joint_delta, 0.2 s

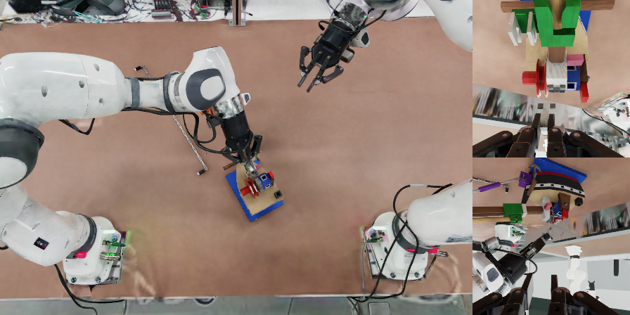R joints 0 13 19 -104 48 76 49, 371 -178 374, -73 56 -40, -60 -80 -2, 22. L joints -30 15 -27 -115 -43 115 -60, 179 -20 240, -64 -29 -71, 44 -90 -3, 9. Camera -85 18 1042, 34 0 -94, -1 -100 -1

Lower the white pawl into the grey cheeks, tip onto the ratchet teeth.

R500500500500500500500499 L497528502515500518506491
